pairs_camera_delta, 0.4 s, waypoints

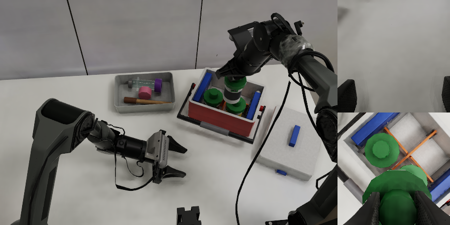R 184 -103 925, -15 28 95, 91 -34 25, 28. L 38 144 987, 90 30 30, -7 80 -59, 71. Camera 919, 0 -59 -81

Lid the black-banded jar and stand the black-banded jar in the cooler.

R: position x=+52 y=-60 z=+46 rotation rx=+1.1 ry=+7.9 rz=+8.8 grip=-28 | L: grip=+1
